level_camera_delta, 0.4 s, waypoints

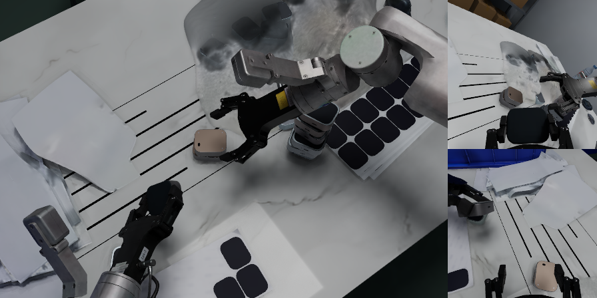R 2 725 381, -79 60 -14, -21 -4 98, 69. L -95 715 264, 28 27 92, 74 -68 -2, 58. Camera 864, 0 90 44, 100 0 0

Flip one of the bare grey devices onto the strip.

R484563539502514460501 L493561512482499549459
